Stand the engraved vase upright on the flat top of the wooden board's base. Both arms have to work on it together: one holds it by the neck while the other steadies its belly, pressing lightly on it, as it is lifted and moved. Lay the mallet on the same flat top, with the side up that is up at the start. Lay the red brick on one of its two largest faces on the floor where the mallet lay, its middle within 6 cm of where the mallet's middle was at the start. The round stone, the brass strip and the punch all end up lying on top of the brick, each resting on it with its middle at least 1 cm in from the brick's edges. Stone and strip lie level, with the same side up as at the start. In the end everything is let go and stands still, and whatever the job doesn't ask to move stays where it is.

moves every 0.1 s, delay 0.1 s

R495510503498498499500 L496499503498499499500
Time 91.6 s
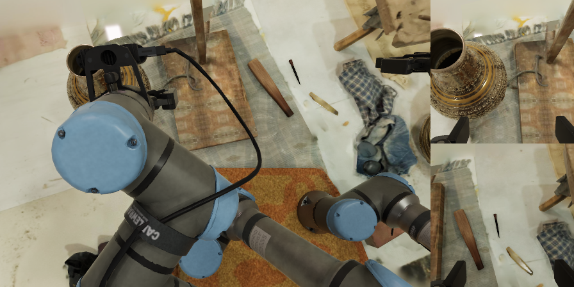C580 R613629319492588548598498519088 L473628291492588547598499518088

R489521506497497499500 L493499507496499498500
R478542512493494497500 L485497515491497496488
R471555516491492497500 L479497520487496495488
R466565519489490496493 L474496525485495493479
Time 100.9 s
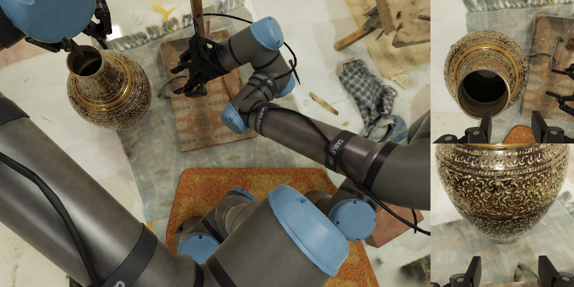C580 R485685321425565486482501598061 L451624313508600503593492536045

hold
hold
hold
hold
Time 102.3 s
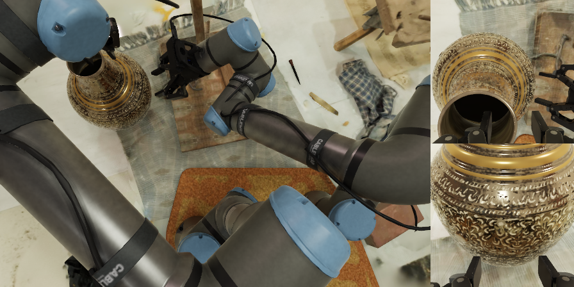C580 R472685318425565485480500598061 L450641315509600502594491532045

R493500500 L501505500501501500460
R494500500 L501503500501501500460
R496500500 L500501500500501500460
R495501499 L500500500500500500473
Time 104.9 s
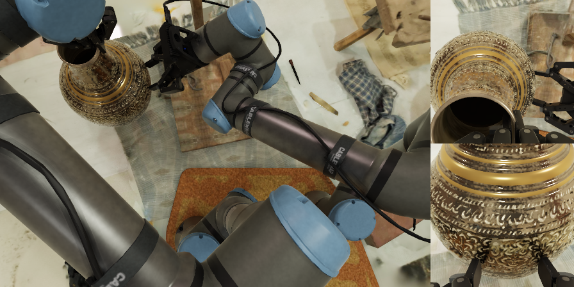C580 R471668317425565485480500598061 L454627315509600502595491531006

R531497495 L530494496
R533499494 L533496495
R535500495 L534498495
R534500494 L534497495
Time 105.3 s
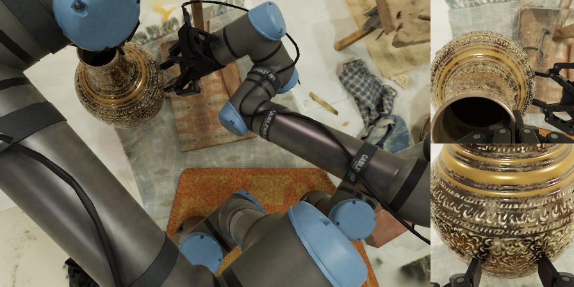C580 R481667315425565485480500598061 L465626313509600502595491531006

R535500494 L534497495
R535500494 L535497495
R535500494 L535498495
R534500494 L534498496
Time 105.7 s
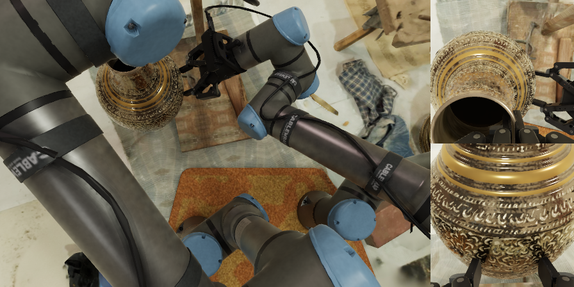C580 R494667313425565485480500598061 L477626311509600502595491531006

R534500494 L534498495
R535500494 L534498495
R535500494 L535498495
R535500494 L534498496
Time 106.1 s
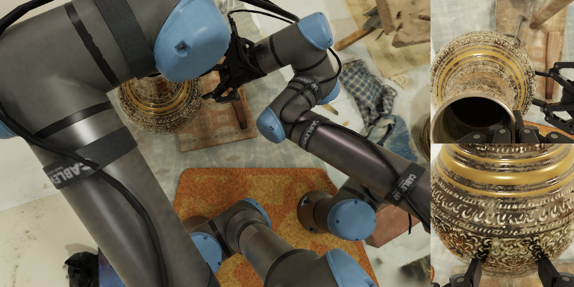C580 R506667311425565485480500598061 L490626309509600502595491531006

R534500494 L534497496
R535500493 L534497495
R534500493 L534498495
R535500494 L535498495
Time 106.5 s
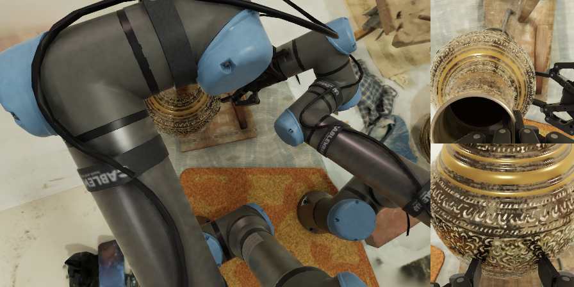C580 R519667309425565485480500598061 L502626307509600502595491531006

R533500494 L533499496
R533501494 L533499496
R525505495 L525502497
R519508497 L519505498
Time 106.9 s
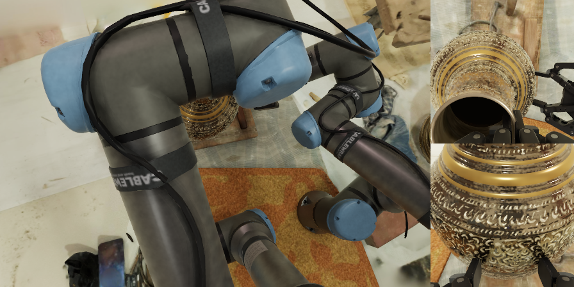C580 R531667308425565485480499598061 L514626305509600502595491531006

R509512498 L509509499
R504513498 L504511500
R500512499 L500510501
R500510499 L500508501
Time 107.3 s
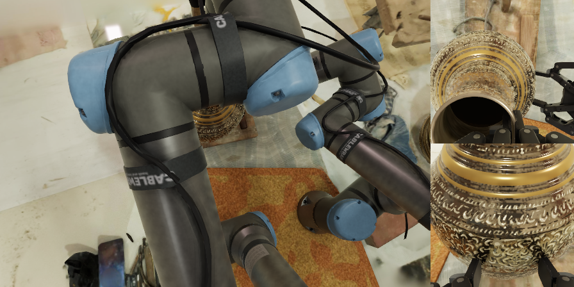C580 R534671307425565485480499598061 L517630305509600502595491531006

R501507499 L501504501
R501505499 L501502501
R501502499 L500499501
hold
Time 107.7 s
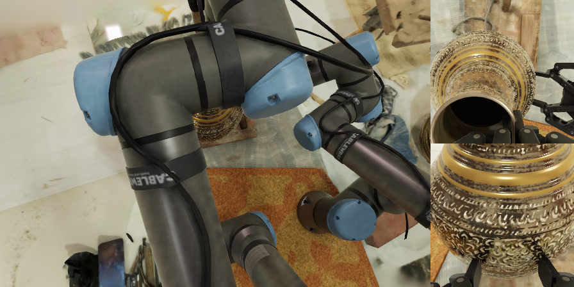C580 R534673307425565485480499598061 L517632305509600502595491531006

hold
hold
L501499500500500500539
R501501500 L501499500500500500539
R512501502 L501499500500499500538
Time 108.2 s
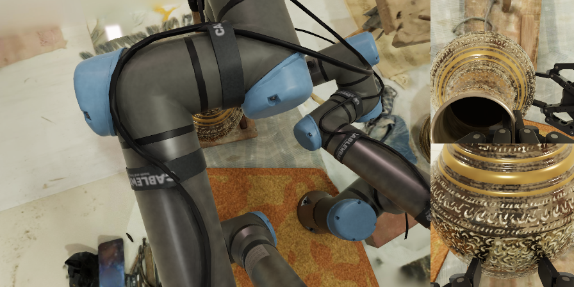C580 R534674307425565485480500598061 L517632305509600503595491531012

R522501504 L500500500500499500525
R536500506499502499500 L499493500500500500513
R542501506499504497500 L499487500
R555502506498509492500 L497475499
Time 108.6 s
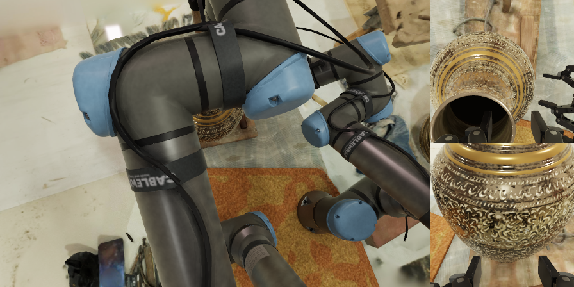C580 R543674309425565486481501598061 L517630305509600503595491531044

R563504506498513487500 L495468499
R574505506497518483500 L485467502
R578506505496520481500 L477474505499499501500
R580505505496522480500 L460485509499499502511
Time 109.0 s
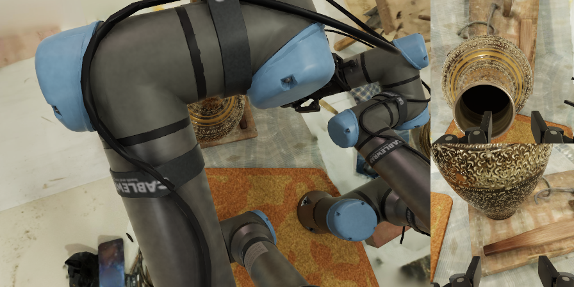C580 R567676311436577495499505600061 L514619305509600503595491531044

R579504505496521480500 L450492511499499502511
R580504505497521480500 L441498513499499502518
R580504505496521480500 L440499514499498502508
R579504501496521481500 L438500514499498502514
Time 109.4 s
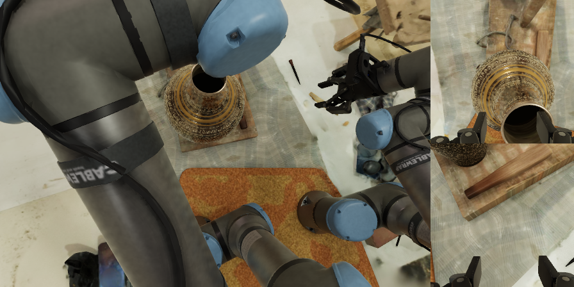C580 R596678312458591506528507596061 L496616309506600502594494532059

R578504498496520483500 L437500515499498502507
R575504488497519486500 L437500515498499502514
R573504483497518488500 L438500515498499503508
R569505472497517491500 L438501514499499502515
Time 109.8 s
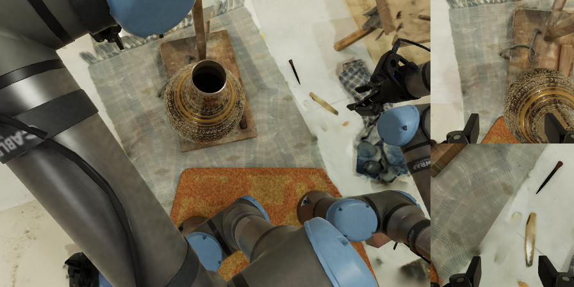C580 R625679310480598509552503585061 L473615314503600501594497534073

R568506465497516494500 L438501514499498502508
R566506458498515496500 L451501511499498501511
R565505455498514497500 L464501508
R564506453498514498500 L484501504
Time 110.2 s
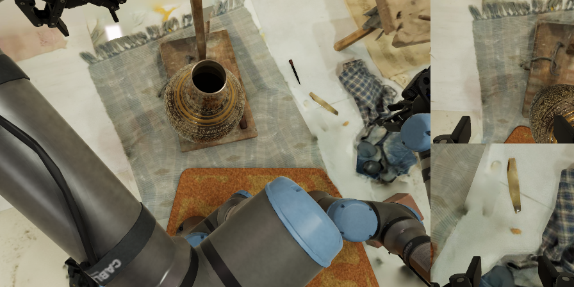C580 R650681298489599509569501573061 L453615319501600500593499536086

R563506453498514498500 L492501502
R558506452498514498500
R553506451497512497500
R543506448496510497500
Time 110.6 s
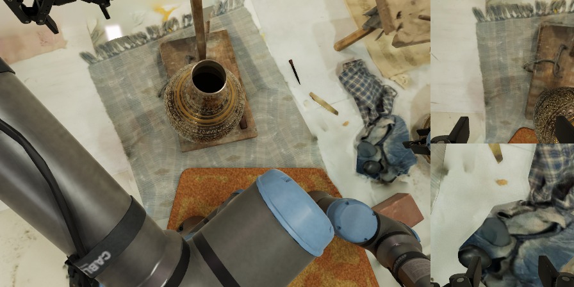C580 R672683280494599508580500560061 L450615319501600500593499537088

R535506447495508497500
R522506444494506497500
R515506442493505496500
R507506440492503495500
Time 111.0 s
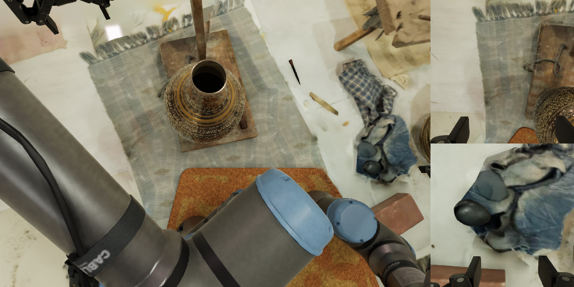C580 R684686261498600502586501551061 L450616319501600500593499537088

R504506440492502495500
R501506439492502496500
R501506439492502496500
R501506439492502496500
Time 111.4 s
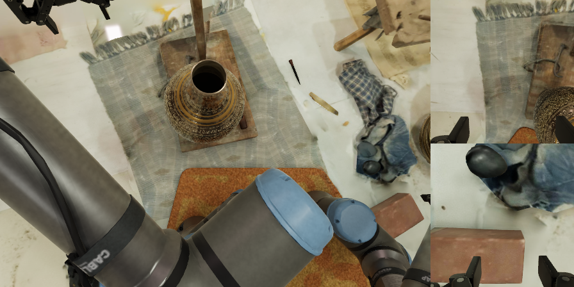C580 R686688238504600492587500548061 L450616319501600500593499537088

R501506440492502495500
R501505453494502496500
R501504466495501497500
R501502485
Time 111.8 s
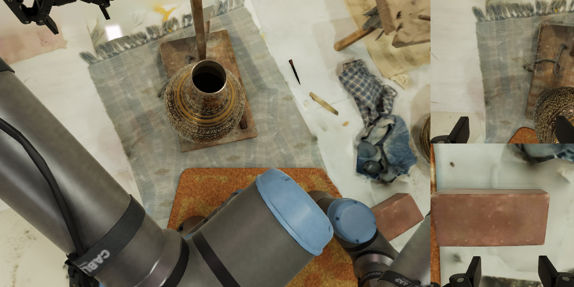C580 R686690219509598483589500546061 L450616319501600500593499537088

R500500494
R500500500
hold
hold
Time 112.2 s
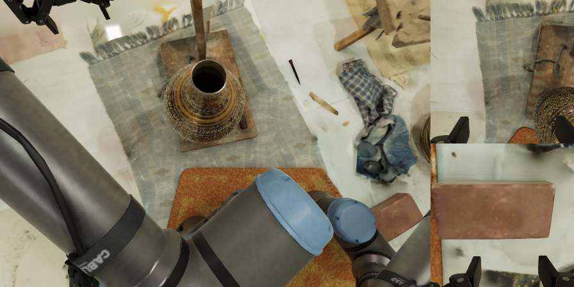C580 R686690216510598481589500546061 L450616319501600500593499537088

hold
R497508507
R495515514
R488532529
R485542538499501500500
R483550540
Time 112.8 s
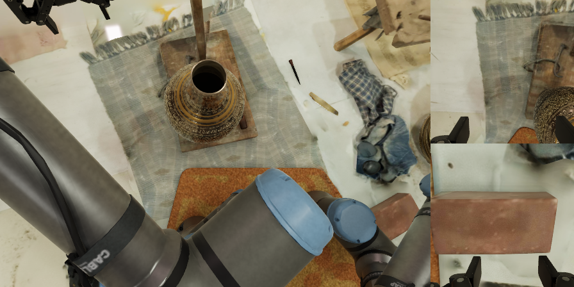C580 R683698223510598481589500546061 L450616319501600500593499537088

R485549536499501499500
R490549523
R494547515
R499539503
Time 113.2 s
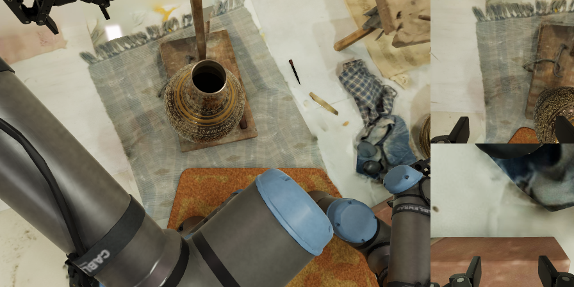C580 R678716234510597480589500545061 L450616319501600500593499537088

R500532499
R503518493500501500500
R505508490
R508500489500504500500
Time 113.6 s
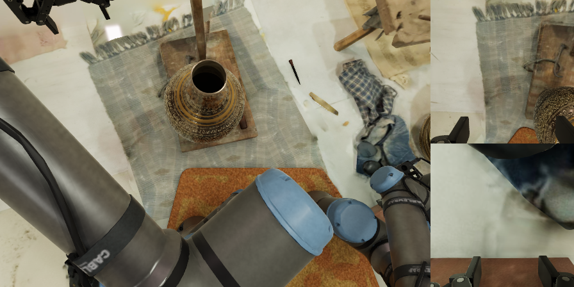C580 R679726233510597480589500545061 L450616319501600500593499537088

R509500489500506500500
R512500486500510500500
R514500484500512500500
R515499480500514500500
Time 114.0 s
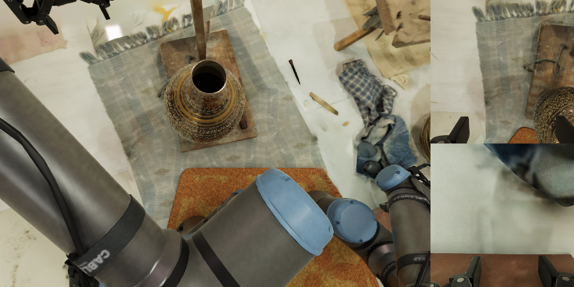C580 R682727229508597479593500537061 L450616319501600500593499537088

R515499480500514500500
R510493488500510500500
R506487498500506500500
R501472503
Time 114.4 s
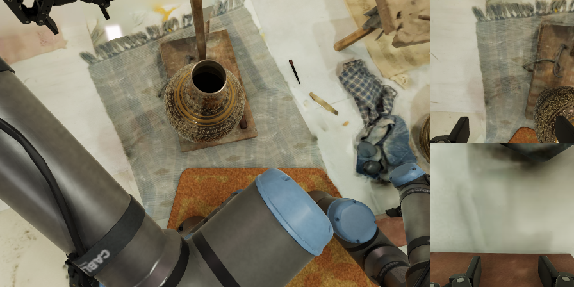C580 R686725223504597478597501522061 L450616319501600500593499537088

R500461503
R494464485506500501500
R488474469512500502500
R480488447518500503500
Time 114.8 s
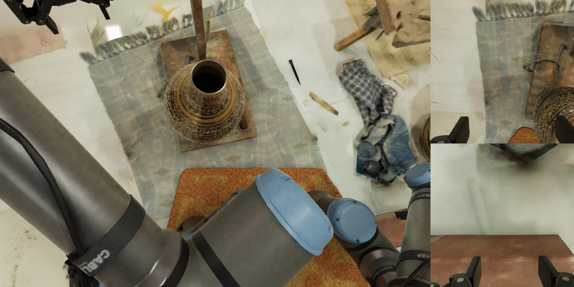C580 R685714221503598482598501521061 L450616319501600500593499537088

R476494440520500504500
R475499435522500504500
R476498437522500504500
R482498451517500503500
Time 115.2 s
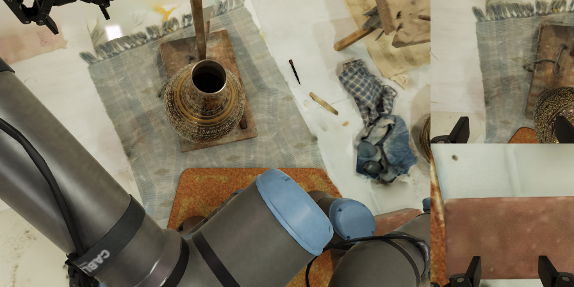C580 R677712199498600508598500521061 L450616319501600500593499537088

R487498464512500503500
R494499484506500501500
R498499493
hold
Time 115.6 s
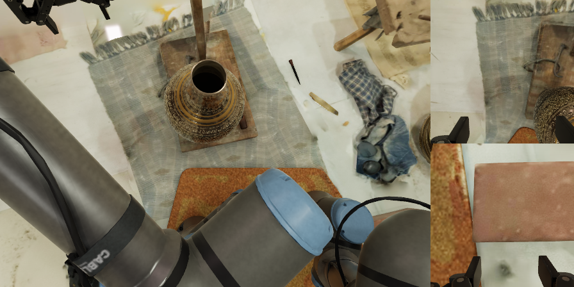C580 R672711187495597522598500521061 L450616319501600500593499537088

hold
hold
R500507500
R500514500
R500529500
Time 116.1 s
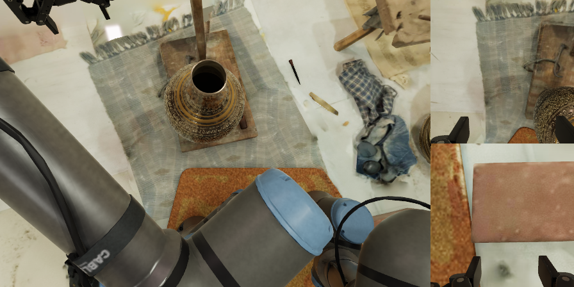C580 R673712187496597522598500521061 L450616319501600500593499537088

R500539500
R499536503
R499525506
R498511510500502501500
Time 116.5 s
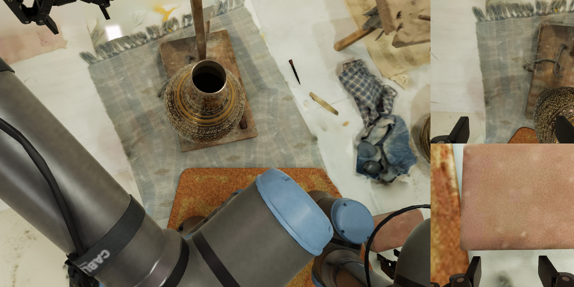C580 R672724187496597522598500521061 L450616319501600500593499537088

R496505512500503501500
R495500514500505500500
R494500514500507500500
R493500518500511500500
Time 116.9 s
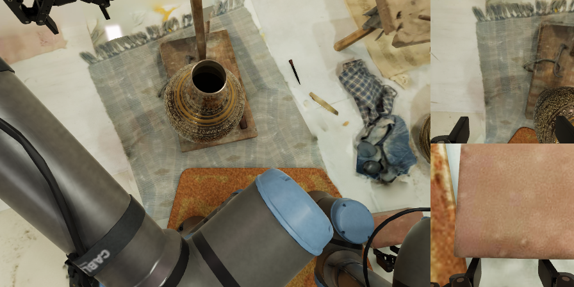C580 R671726192496597522599500516061 L450616319501600500593499537088

R492500521500513500500
R493500525500514500500
R494500525500515500500
R495500526500515500500
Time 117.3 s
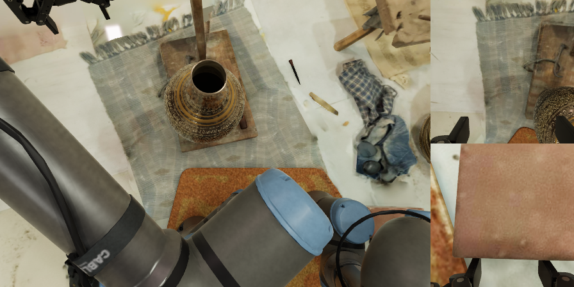C580 R668726199500598522600500500061 L450616319501600500593499537088

R495499526500515500500
R497499527500515500500
R498500527500515500500
R500500526500515500500
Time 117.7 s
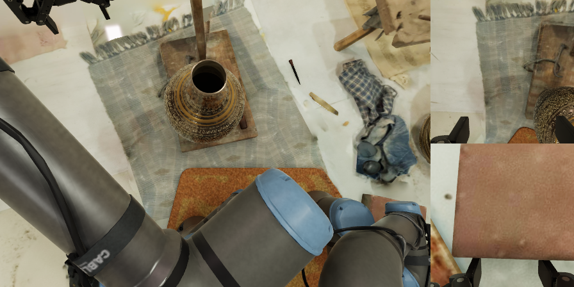C580 R667726209504598522598500480061 L450616319501600500593499537088

R500500525500515500500
R499492514500511500500
R497485504500506500500
R500469498
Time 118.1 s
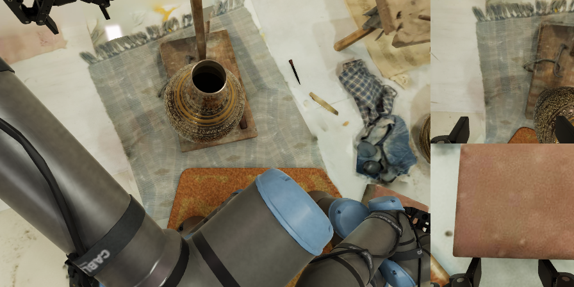C580 R666725216508598521593500464061 L450616319501600500593499537088

R503459500
R523464510493500502500
R539478520487500505500
R556492530482500507500
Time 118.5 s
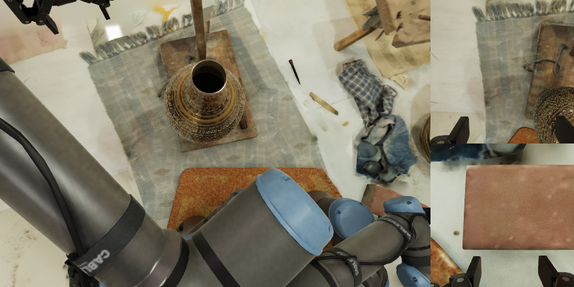C580 R670713218506599516593500463061 L450616319501600500593499537088

R561496533481500507500
R565499534480500508500
R565499534480500508500
R550499526485500506500
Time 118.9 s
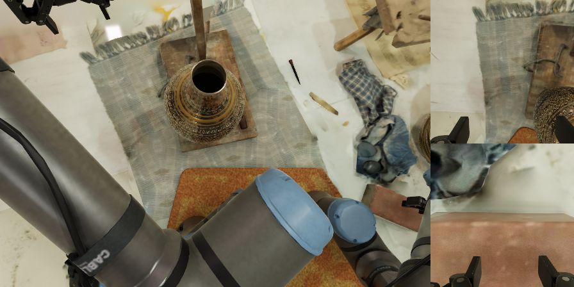C580 R693711230497600492593500463061 L450616319501600500593499537088

R536499520489500504500
R517499509495500502500
R508500504
hold
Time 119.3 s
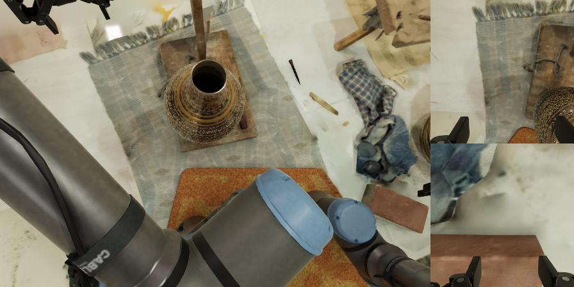C580 R705711236492597479593500463061 L450616319501600500593499537088

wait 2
R500507500
R500514500
R499529500
R500538500
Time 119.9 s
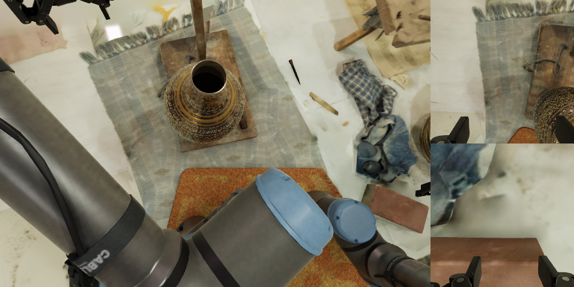C580 R705715236492597479593500463061 L450616319501600500593499537088

R498536497
R497526495
R496512491500501501500
R497505488500502501500
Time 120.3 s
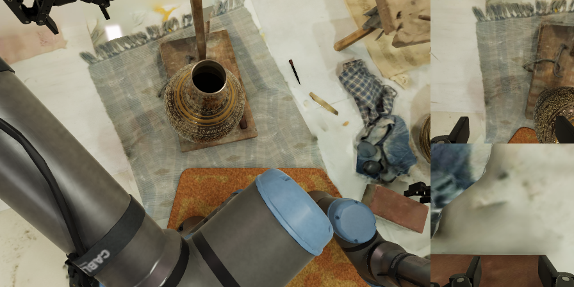C580 R704726235492597479593500463061 L450616319501600500593499537088

R497500486500505500500
R497499485499507500500
R496500482499510500500
R495500478499512500500
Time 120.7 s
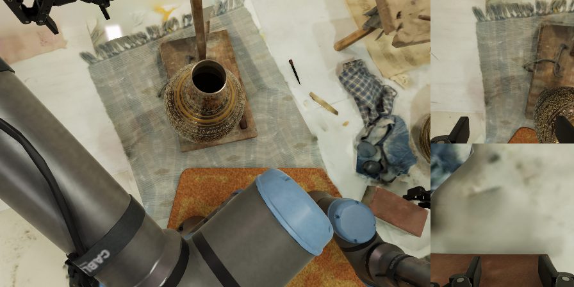C580 R703726230490597480590500457061 L450616319501600500593499537088

R494500475500514500500
R492500474500515500500
R491500475500515501500
R489500475500515500500
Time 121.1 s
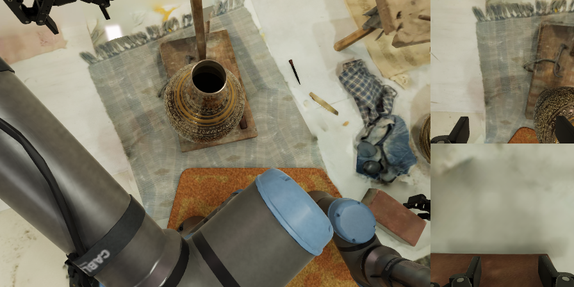C580 R701726222487597482581500442061 L450616319501600500593499537088

R488500476500515500500
R487500476500515500500
R487500478500515501500
R486499478500515501500
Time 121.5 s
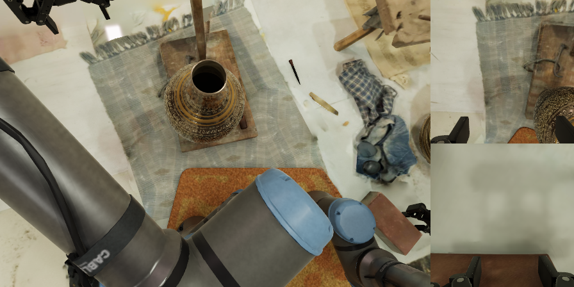C580 R697726213484598485569500428061 L450616319501600500593499537088

R493491488499511500500
R500484496499506500500
R504469502500500500500
R503460500502497501500
